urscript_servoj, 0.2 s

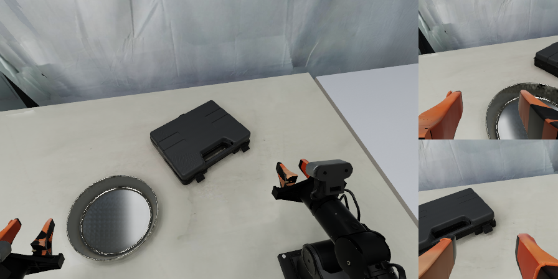R joints -1 9 -5 9 19 1, 188 -279 202, 95 6 -31, 1 -99 -16, 56. L joints -5 5 -2 1 15 2, 166 272 199, 95 -17 -27, -19 -98 -6, 57. Camera -92 -15 717, 60 -15 -78, -21 -98 2
servoj([-0.0216, 0.1493, -0.0848, 0.1577, 0.3362, 0.0186]) # right
rq_move(112) # right
servoj([-0.0899, 0.0896, -0.0269, 0.0175, 0.2538, 0.0340]) # left
rq_move(110) # left

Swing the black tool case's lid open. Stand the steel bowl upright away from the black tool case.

servoj([-0.0206, 0.3798, -0.2744, 0.1550, 0.3820, 0.0175]) # right
rq_move(127) # right
servoj([-0.0967, 0.2585, -0.1239, 0.0313, 0.3287, 0.0159]) # left
rq_move(123) # left
